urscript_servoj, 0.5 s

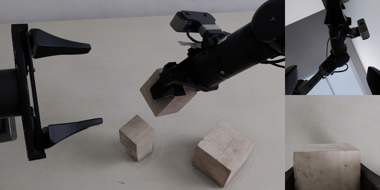R joints 19 104 -77 42 54 -27, 360 -54 178, 14 61 -78, 46 -74 -50, 60. L joints -6 75 -51 -83 65 -47, 265 74 320, 27 -93 -24, 88 14 45, 90. Camera -18 12 686, 59 -3 -81, -5 -100 0
servoj([0.3272, 1.8210, -1.3471, 0.7317, 0.9376, -0.4629]) # right
rq_move(101) # right
servoj([-0.1059, 1.3146, -0.8820, -1.4541, 1.1329, -0.8276]) # left
rq_move(26) # left

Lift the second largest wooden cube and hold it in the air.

servoj([0.2948, 1.5876, -1.1208, 1.0278, 0.9252, -0.5986]) # right
rq_move(207) # right
